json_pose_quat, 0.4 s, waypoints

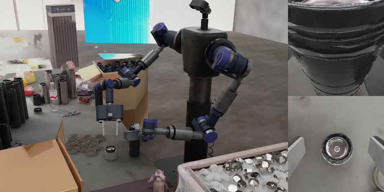R 565 78 148, 16 60 -78, 97 -26 0, 67. L 430 110 145, -8 -93 -37, -100 9 0, 88. Camera 939 1675 974, -32 -88 -34, -94 34 0
{"right": {"position": [0.565, 0.078, 0.148], "rotation": [0.200, -0.749, -0.576, -0.262], "gripper": 0.067}, "left": {"position": [0.430, 0.110, 0.145], "rotation": [0.414, 0.558, -0.612, 0.379], "gripper": 0.088}}

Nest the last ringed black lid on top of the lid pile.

{"right": {"position": [0.565, 0.075, 0.149], "rotation": [0.198, -0.749, -0.576, -0.261]}, "left": {"position": [0.431, 0.115, 0.156], "rotation": [0.415, 0.558, -0.608, 0.383], "gripper": 0.087}}
